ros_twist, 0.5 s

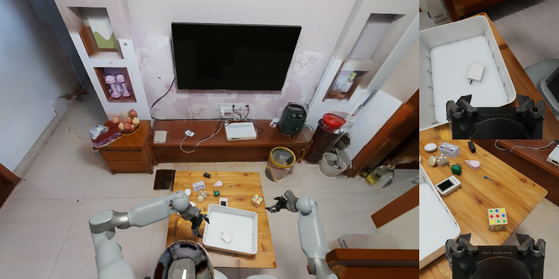R 530 -439 164, 42 37 -83, 71 -71 4, 87. L 349 -41 159, -17 -49 -86, -92 40 -5, 87. Camera -66 -45 1394, 68 0 -74, 3 -100 2

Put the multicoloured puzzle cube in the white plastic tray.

right_twist: {linear: {x: 0.085, y: 0.016, z: -0.075}, angular: {x: -0.09, y: 0.15, z: 0.17}}
right_gripper: {position: 0.087}
left_twist: {linear: {x: -0.012, y: 0.127, z: 0.016}, angular: {x: -0.06, y: 0.00, z: 0.20}}
left_gripper: {position: 0.087}
